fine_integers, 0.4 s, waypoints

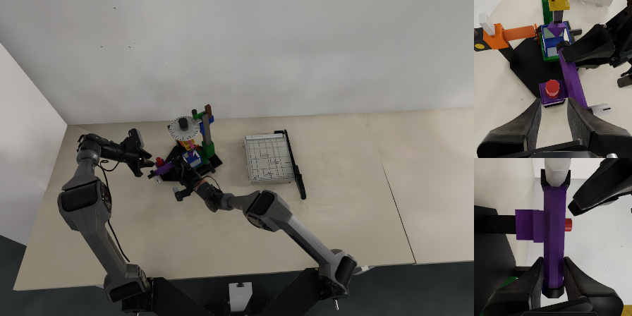R 435 204 64, 74 67 1, -1 0 100, 22. L 430 292 104, 22 -56 -80, -93 -36 0, 30. Camera -130 5 992, 53 -3 -85, -6 -100 0
43542,20443,6399,7655,17171,17275,2182,42987,29230,10366,22135,-15208,7387,2973

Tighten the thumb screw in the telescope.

43546,20438,6393,7639,17152,17290,0,43172,29207,11497,22300,-14911,7515,2991
